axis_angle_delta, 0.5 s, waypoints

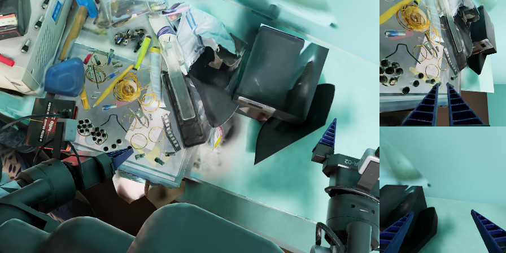R 436 -218 193, 95 15 -26, 15 -99 -1, 103. L 221 194 109, 72 -40 -57, 15 -71 69, 17. Camera 129 7 1084, 19 9 -98, 41 -91 0

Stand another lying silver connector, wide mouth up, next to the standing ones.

left position: 0.7 -0.4 0.6; rotation: -0.52 0.82 0.25 25.8; gripper: 1.7
